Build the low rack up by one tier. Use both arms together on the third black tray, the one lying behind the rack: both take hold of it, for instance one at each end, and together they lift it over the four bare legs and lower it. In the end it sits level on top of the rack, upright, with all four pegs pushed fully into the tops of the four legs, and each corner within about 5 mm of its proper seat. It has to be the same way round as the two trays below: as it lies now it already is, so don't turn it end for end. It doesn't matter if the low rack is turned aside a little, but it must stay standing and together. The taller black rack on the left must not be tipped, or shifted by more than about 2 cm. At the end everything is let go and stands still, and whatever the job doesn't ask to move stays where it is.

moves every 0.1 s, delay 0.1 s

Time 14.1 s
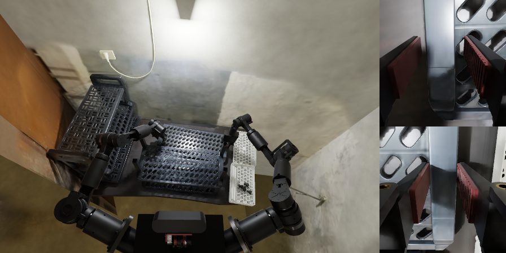C558 R578850422500600505598501480028e624748352 L450854440504598521598500479044e414717365

L500500500500500500492
L500500500500500500492
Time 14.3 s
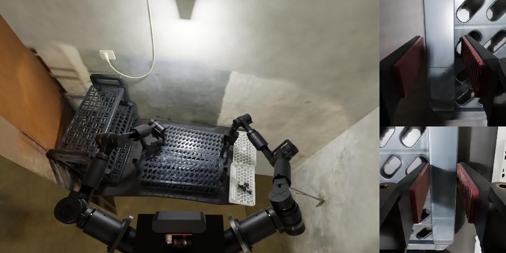C558 R578850422500600505598501480028e624748352 L450854440504598521598500479036e414717365

L500500500500500500492
L500500500500500500492
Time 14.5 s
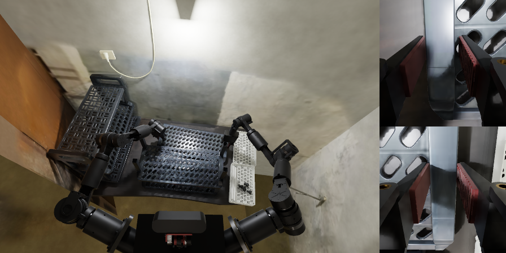C558 R578850422500600505598501480028e624748352 L449854440504598521598501479031e414717365

L500500500500500500492
L501500500500500500492
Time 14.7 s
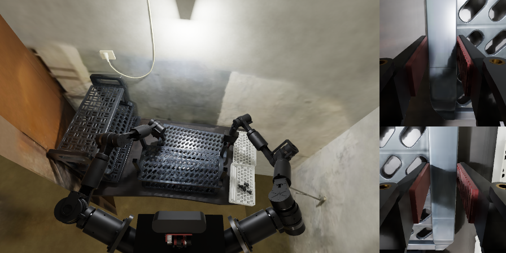C558 R578850422500600505598501480028e624748352 L449854440504598521598501480029e414717365

L500500500500500500495
R500498500 L500498500500500500495
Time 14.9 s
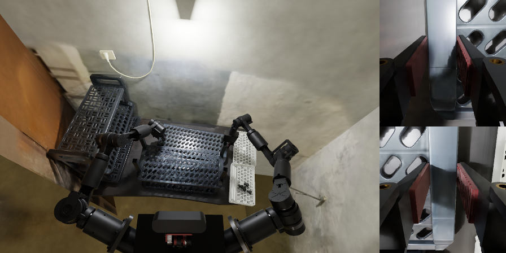C558 R578850422500600505598501480028e624748352 L449854440504598521598501480028e414717365

R500496500 L500496500500500500506
R500492502 L500492499
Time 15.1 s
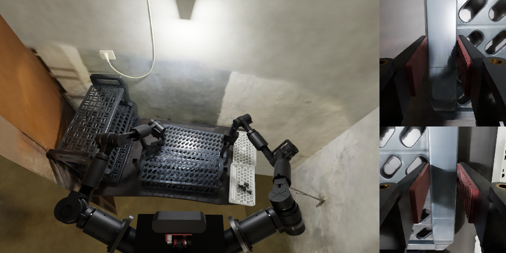C558 R579850422500600505598500480028e624748352 L449853440504598521598500480029e414716365

R501488503 L500488501
R501486505 L500486502501499500500
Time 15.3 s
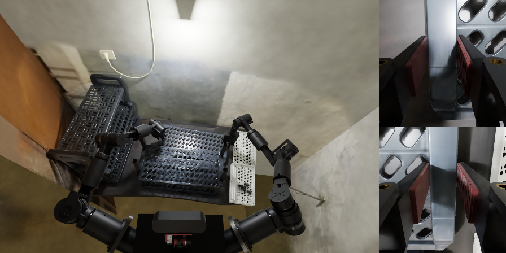C558 R579848421500600504598500480028e624747353 L450851439504598520598500480029e414714365

R501487506500499500490 L500486501
R501486507 L500485501
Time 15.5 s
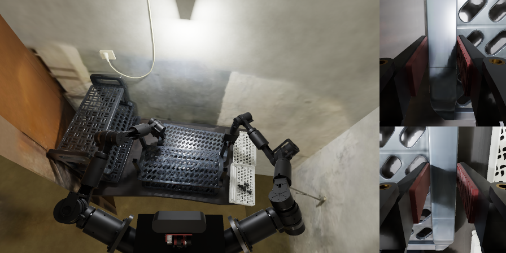C558 R579845423501600504598500481028e624746353 L449849439504598521598500481029e414711365

R500486507500499500490 L500486501500499500500
R500486507 L500485502
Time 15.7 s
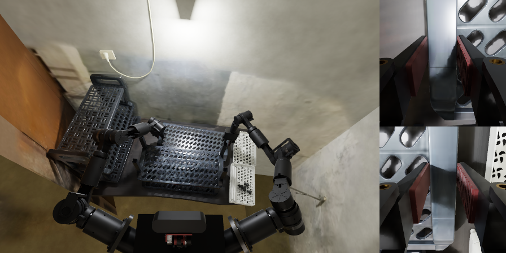C558 R579843424501600504598500482028e623745354 L449846439503598521598500482029e413708366

R501486507501499500490 L501486501500499500500
R500489505 L501489501
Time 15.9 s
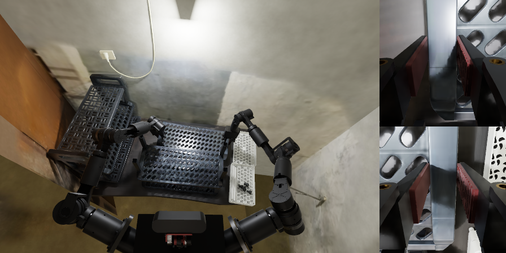C558 R579840425500600504599500483028e623744355 L450843439503598521599500483029e413706366

R501489503 L500489501
R501487501 L499487501
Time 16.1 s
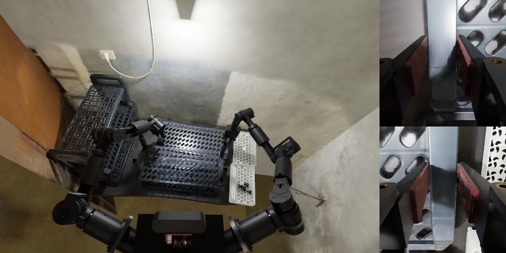C558 R579838426500600504599500483028e624743355 L450841440503598521599500483029e413704366

R501485501 L500485500
R500485502 L500485500
